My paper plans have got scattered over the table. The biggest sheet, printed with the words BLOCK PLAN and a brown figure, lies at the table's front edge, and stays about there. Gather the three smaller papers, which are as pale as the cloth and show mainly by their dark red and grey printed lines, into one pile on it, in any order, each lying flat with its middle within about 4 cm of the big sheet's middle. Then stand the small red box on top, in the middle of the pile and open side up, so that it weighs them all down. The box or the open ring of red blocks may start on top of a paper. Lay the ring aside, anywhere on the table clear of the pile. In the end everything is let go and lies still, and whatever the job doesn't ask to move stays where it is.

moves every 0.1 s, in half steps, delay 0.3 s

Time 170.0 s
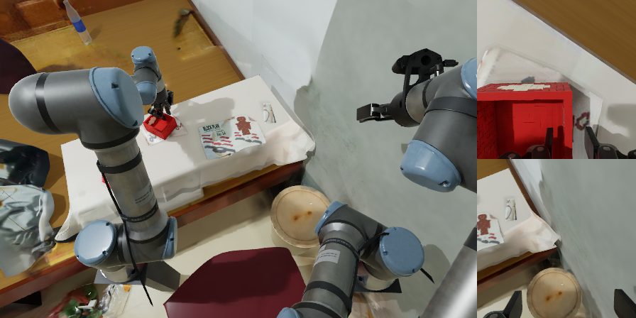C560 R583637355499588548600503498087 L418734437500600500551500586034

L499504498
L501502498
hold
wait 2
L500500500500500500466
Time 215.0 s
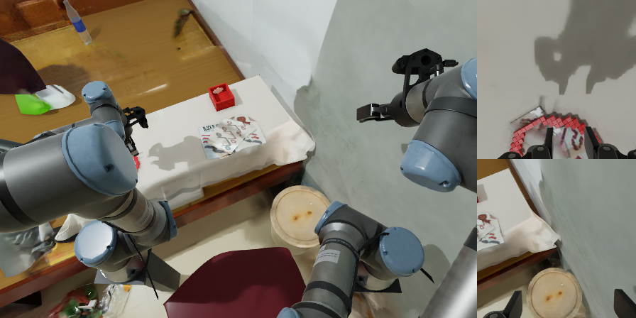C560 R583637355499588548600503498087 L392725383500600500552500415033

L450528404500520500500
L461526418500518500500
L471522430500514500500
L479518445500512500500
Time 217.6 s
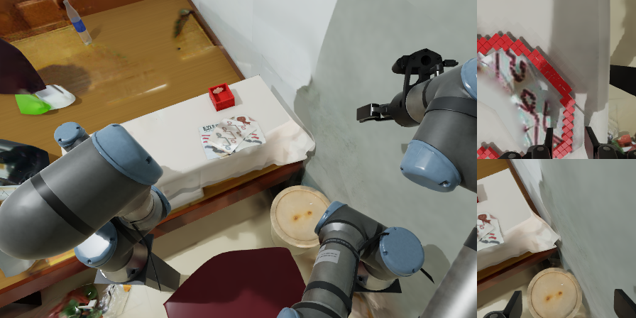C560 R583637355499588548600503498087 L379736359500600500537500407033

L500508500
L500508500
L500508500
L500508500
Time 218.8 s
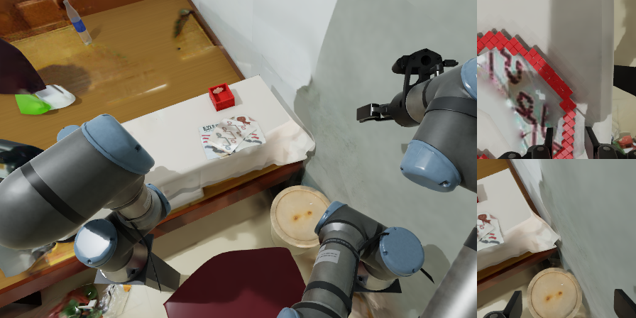C560 R583637355499588548600503498087 L379740359500600500536500407033

hold
L499500502500500500466
L499500502500500500466
L499500502500500500466
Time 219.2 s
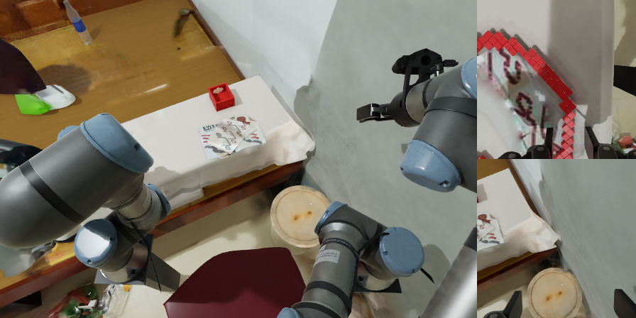C560 R583637355499588548600503498087 L379740359500600500536500407033

hold
L499498502500500500482
L499498502500500500492
L498498499500500500492
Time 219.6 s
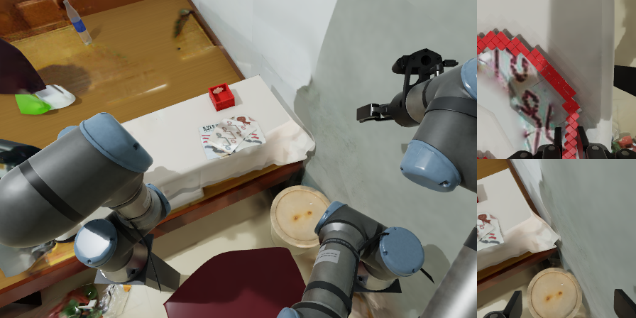C560 R583637355499588548600503498087 L379740359500600500537500407013

L500500500500500500492
hold
hold
hold
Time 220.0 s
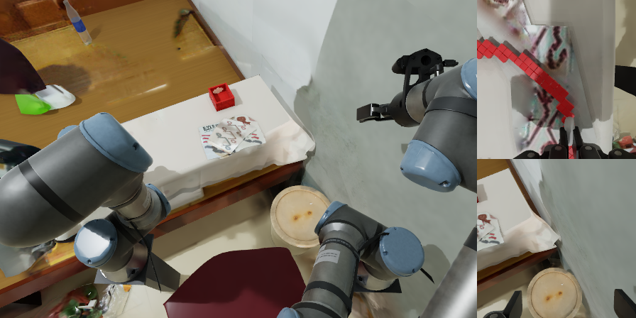C560 R583637355499588548600503498087 L379740359500600500537500407009

hold
L500488500
L502476501
L502472499
L506466502
L510462503
L509464504
L507472504
L506482502
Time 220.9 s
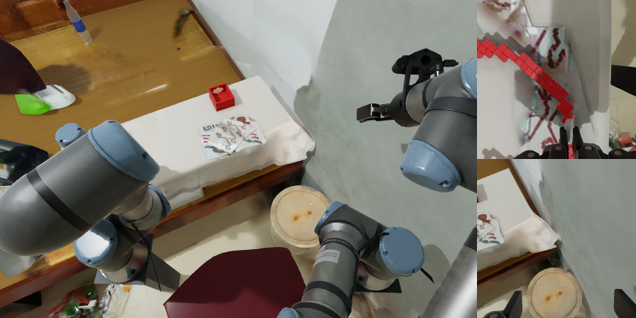C560 R583637355499588548600503498087 L379737359500600500537500407009

L504490501
L502496501
hold
hold
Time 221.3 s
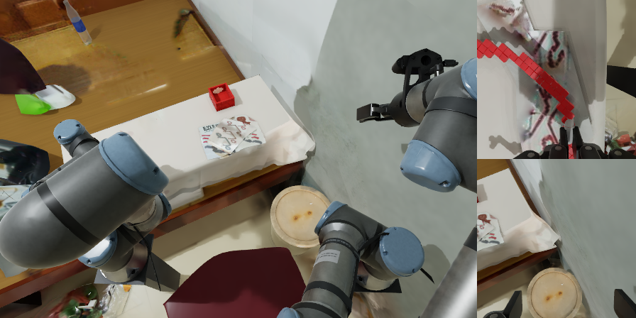C560 R583637355499588548600503498087 L380733360500600500537500407009

hold
L499504502500492500492
L498510506500486500492
L496514507500480500492
L496516507500478500492
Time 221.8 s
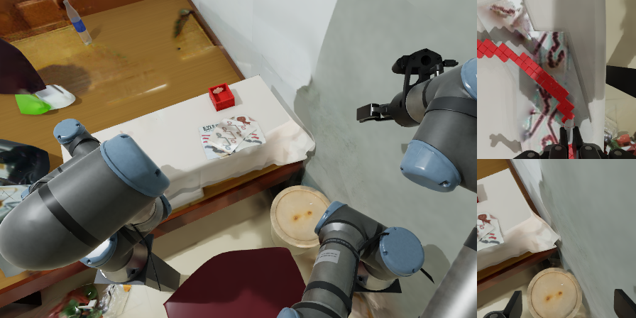C560 R583637355499588548600503498087 L380733360500600500537500407009

L496518507500476500492
L497518505500478500492
L499516504500478500492
L499516504500480500492
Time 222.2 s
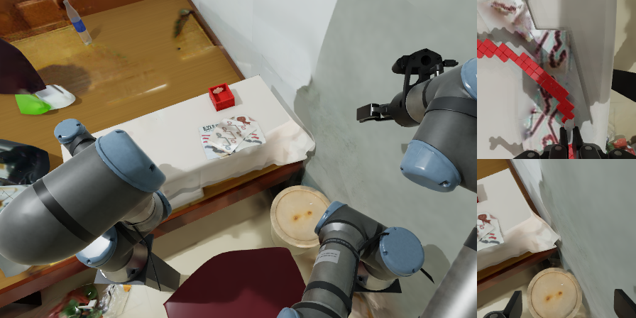C560 R583637355499588548600503498087 L380734361500600500544500410009

L499514504500482500492
L499512504500484500492
L499512502500486500492
L499510502500488500492
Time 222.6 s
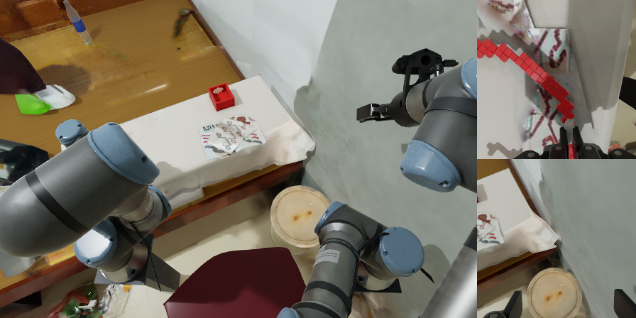C560 R583637355499588548600503498087 L379736361500600500551500414009

L499510502500488500492
L499510502500490500492
L499510502500490500492
L499510502500490500492
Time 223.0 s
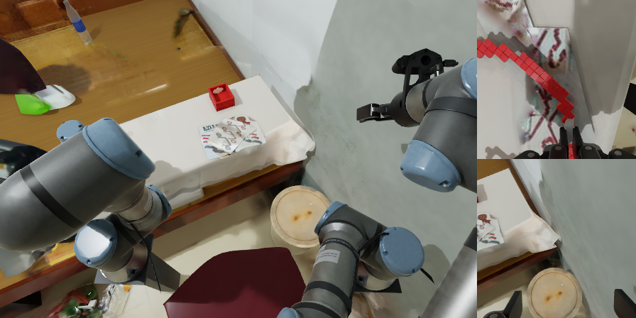C560 R583637355499588548600503498087 L379737362500600500557500418009

L499510502498490499492
L499510502498488499492
L499510502498488499492
L498508501500488500492
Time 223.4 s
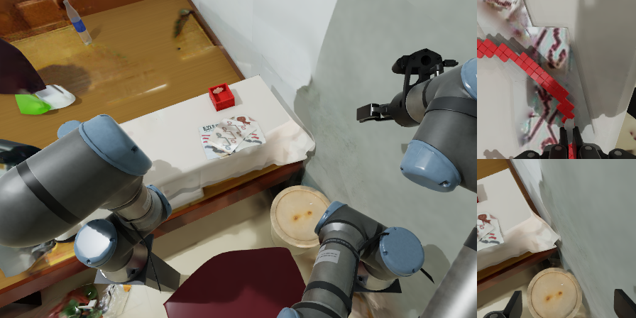C560 R583637355499588548600503498087 L379738362500600500560500420009

L497508503500490500492
L498506501500492500492
L500506500
L500504500
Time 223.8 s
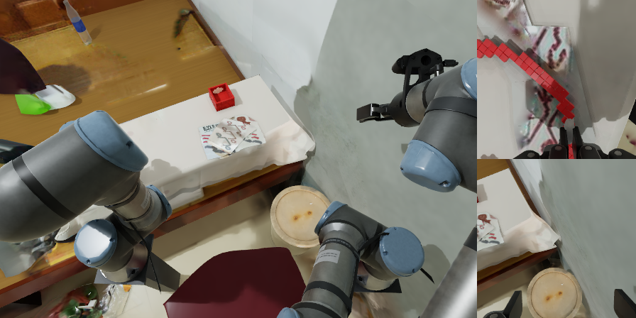C560 R583637355499588548600503498087 L379739363500600500564500423009

hold
hold
hold
L501500498500500500525
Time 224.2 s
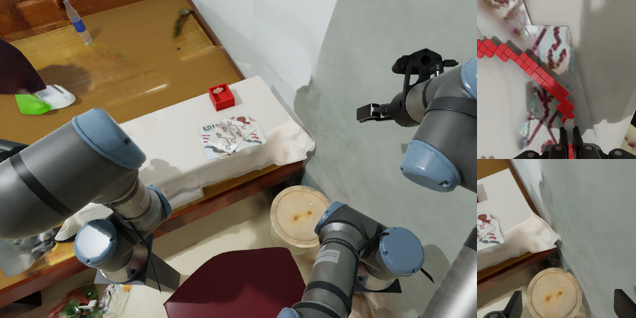C560 R583637355499588548600503498087 L379739363500600500566500425009

L501498498500500500525
L501486498500500500525
L501474498500500500525
L500462500500500500513
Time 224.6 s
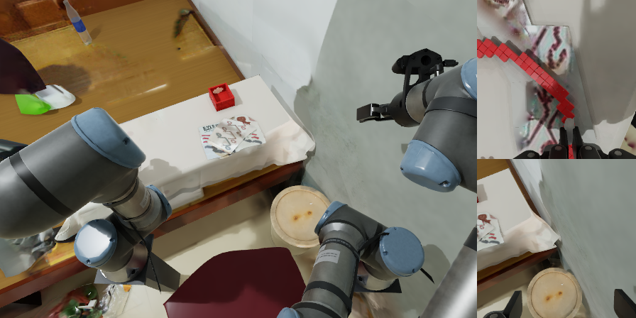C560 R583637355499588548600503498087 L379739363500600500566500425009

L498454501
L498456501
L498466501
L498478501
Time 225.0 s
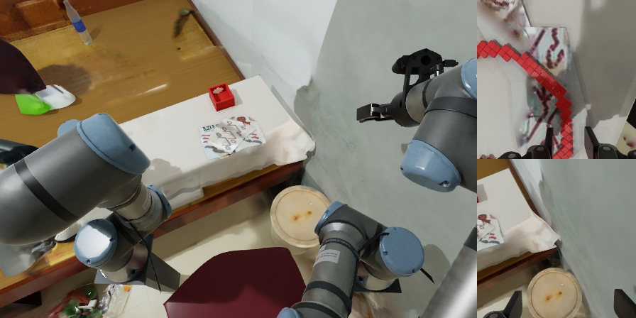C560 R583637355499588548600503498087 L379736363500600500566500425033

L498488499
L498492499
L498496499
hold
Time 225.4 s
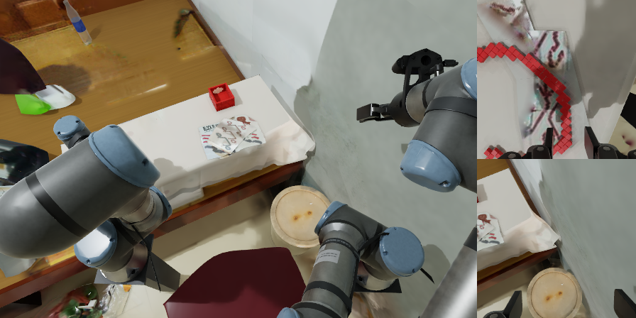C560 R583637355499588548600503498087 L379733363500600500566500425033

hold
hold
hold
hold
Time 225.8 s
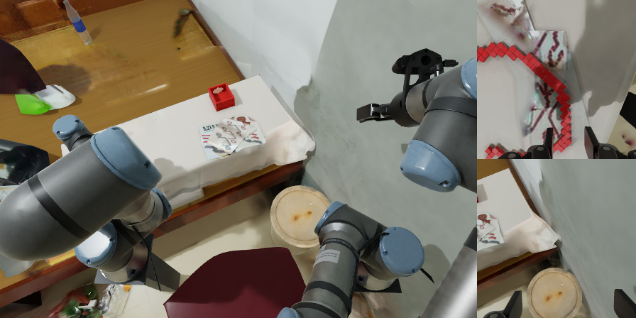C560 R583637355499588548600503498087 L378732363500600500566500425033

L489496518
L463486563
L433482623500498500500
L409486677500496500500
L402498704
L417508685
L442512636
L467512587
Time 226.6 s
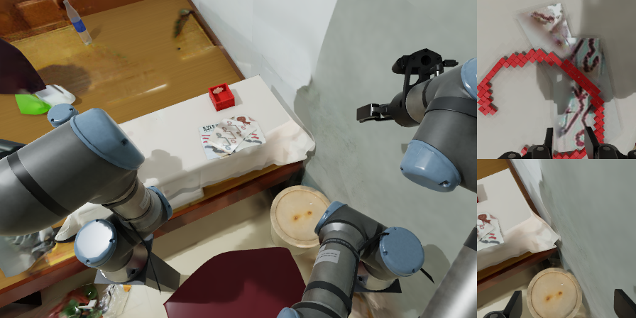C560 R583637355499588548600503498087 L370730378500600500567500426033

L484508545
L494506523
L497504510
L501502504
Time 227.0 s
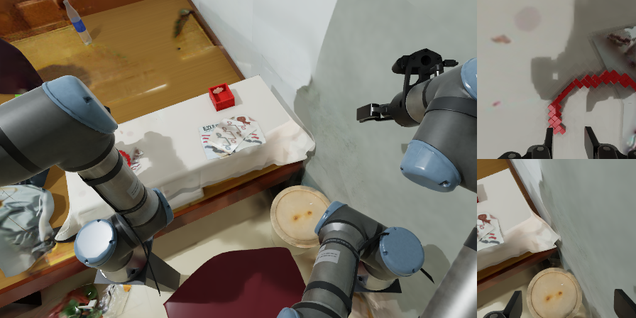C560 R583637355499588548600503498087 L363731394500600500567500426033

hold
hold
hold
hold
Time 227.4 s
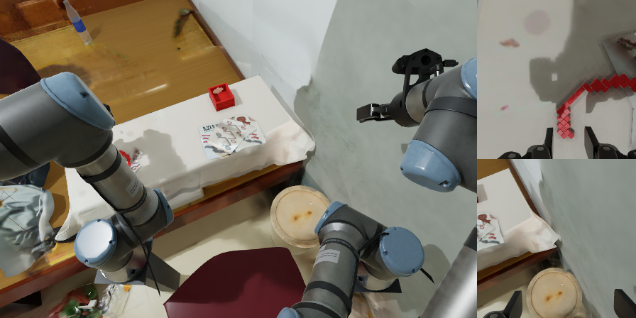C560 R583637355499588548600503498087 L363731395500600500567500426033

L500508500500498500500
L498514499
L498520501
L498522501
L498522501
L499522502500498500500
L500520500
